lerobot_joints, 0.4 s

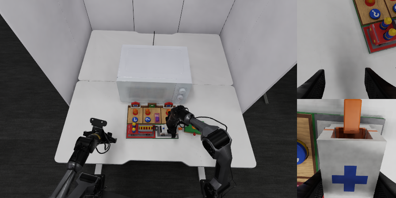R joints 30 113 -77 5 54 114, 321 -95 57, -2 10 -99, -100 -8 1, 54. L joints -13 54 -35 -1 45 2, 226 260 192, 52 -11 -85, -21 -98 0, 50. Camera -93 47 1073, 52 -1 -85, 2 -100 2
{"right_j1.pos": 30.5, "right_j2.pos": 113.4, "right_j3.pos": -76.8, "right_j4.pos": 4.9, "right_j5.pos": 54.4, "right_j6.pos": 113.5, "right_grip.pos": 54, "left_j1.pos": -13.1, "left_j2.pos": 54.3, "left_j3.pos": -35.4, "left_j4.pos": -0.6, "left_j5.pos": 44.7, "left_j6.pos": 2.0, "left_grip.pos": 50}

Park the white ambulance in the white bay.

{"right_j1.pos": 30.8, "right_j2.pos": 112.5, "right_j3.pos": -76.4, "right_j4.pos": 6.0, "right_j5.pos": 53.2, "right_j6.pos": 113.7, "right_grip.pos": 42, "left_j1.pos": -13.1, "left_j2.pos": 54.3, "left_j3.pos": -35.4, "left_j4.pos": -0.6, "left_j5.pos": 44.7, "left_j6.pos": 2.0, "left_grip.pos": 50}
